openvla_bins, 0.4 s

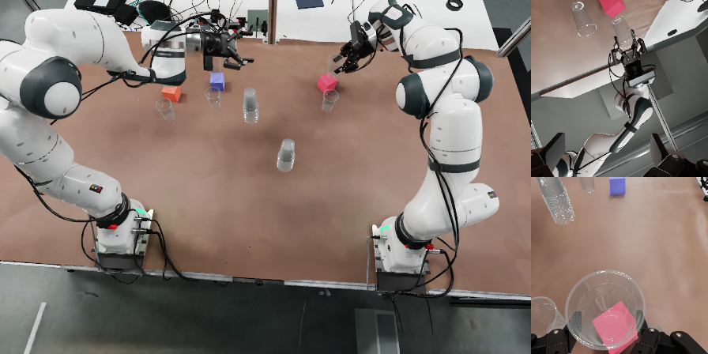R 311 -489 1273, -67 29 68, 1 -91 41, 62. L -41 -448 999, 97 -3 22, -3 -100 -2, 90. Camera 1124, 1 -39 -92

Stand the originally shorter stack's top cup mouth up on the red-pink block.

126 132 138 130 128 128 178 128 128 128 128 128 128 254
